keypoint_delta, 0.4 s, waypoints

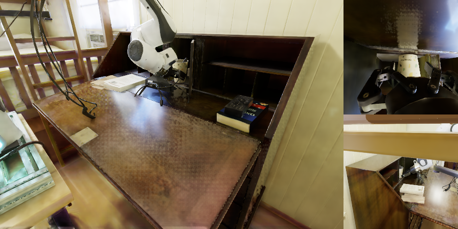R 25 246 882, 45 49 74, -85 -1 52, 83. Camera 287, 0 47 88, 100 1 0

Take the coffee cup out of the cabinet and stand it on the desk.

R515503526496503500504504496
